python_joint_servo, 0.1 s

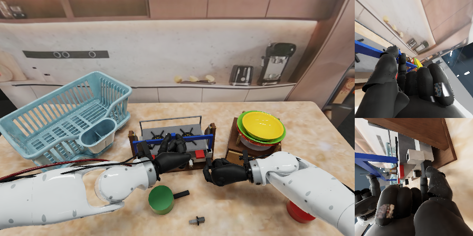R joints -58 -50 33 -60 -139 19 -65, 466 -118 57, 64 35 -69, 32 -93 -18, 14, tips 1 -140 181, -4 -159 181, -10 -140 106, 3 -137 95, 18 -130 87. L joints 39 -45 1 -107 154 -3 -11, 480 11 210, 95 13 -29, 13 -99 0, 12, tips 1 142 177, 1 165 174, -15 141 92, 4 140 85, 17 139 82. Camera 92 -13 692, 70 2 -71, 2 -100 -1
right.servo_j([-1.005, -0.878, 0.569, -1.047, -2.418, 0.330, -1.142])
right.gripper.move(0.014)
right.move_thumb(0.001, -0.140, 0.181)
right.move_index(-0.004, -0.159, 0.181)
right.move_middle(-0.010, -0.140, 0.106)
right.move_ring(0.003, -0.137, 0.095)
right.move_little(0.018, -0.130, 0.087)
left.servo_j([0.673, -0.785, 0.010, -1.863, 2.687, -0.053, -0.192])
left.gripper.move(0.012)
left.move_thumb(0.001, 0.142, 0.177)
left.move_index(0.001, 0.165, 0.174)
left.move_middle(-0.015, 0.141, 0.092)
left.move_ring(0.004, 0.140, 0.085)
left.move_little(0.017, 0.139, 0.082)

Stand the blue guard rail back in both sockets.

right.gripper.move(0.000)
left.servo_j([0.680, -0.810, 0.019, -1.821, 2.712, -0.031, -0.202])
left.gripper.move(0.000)
